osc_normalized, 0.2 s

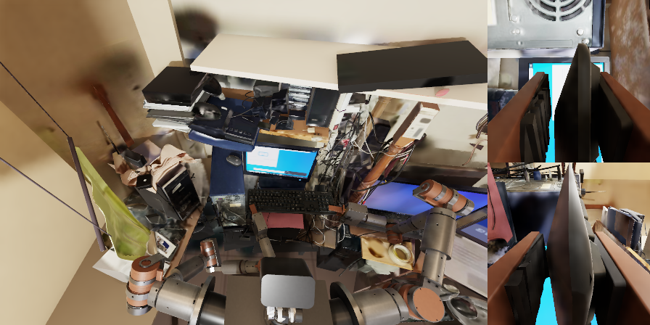R 413 -321 219, 22 98 0, -1 1 100, 22. L 403 73 219, 94 34 0, 1 -1 100, 23. Camera -86 77 1183, 63 4 -77, 5 -100 -2

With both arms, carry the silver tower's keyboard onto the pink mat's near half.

[-0.002, -0.004, -0.076, 0.000, 0.000, 0.000, 0.54, 0.003, -0.004, -0.072, 0.000, 0.000, 0.000, 0.54]
